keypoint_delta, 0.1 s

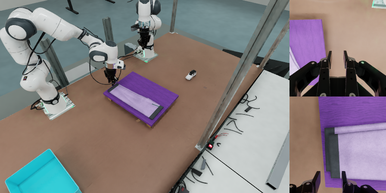R -261 858 949, -14 99 7, 73 15 -67, 39. L -2 704 1215, 0 100 0, 64 0 77, 30. Camera 1018, 0 73 68, 100 0 0

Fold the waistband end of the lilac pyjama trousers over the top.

R495501512499499507510500506 L500500500503500503497500497
